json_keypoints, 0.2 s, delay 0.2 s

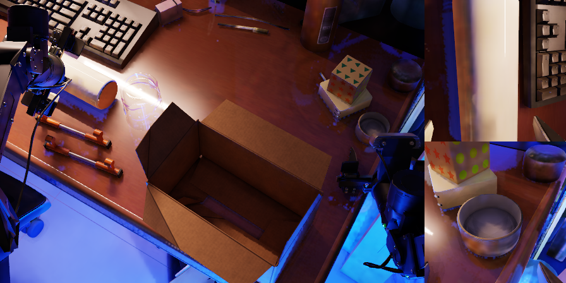R 490 -274 17, 94 2 -34, 2 -100 0, 83. L 613 316 83, 54 -1 -84, 76 -43 49, 80. Camera -5 6 874, 52 3 -86, 2 -100 -2
{"right": {"points": [377.3, -276.6, 57.9, 488.9, -222.6, 16.7, 491.1, -325.8, 16.7]}, "left": {"points": [548.0, 316.9, 184.0, 651.0, 294.7, 108.0, 575.6, 337.4, 58.7]}}

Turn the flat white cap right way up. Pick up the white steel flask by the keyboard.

{"right": {"points": [380.4, -277.7, 65.6, 494.6, -225.0, 29.3, 495.0, -329.5, 29.4]}, "left": {"points": [548.0, 316.3, 184.0, 651.1, 293.6, 108.1, 575.5, 336.6, 58.5]}}
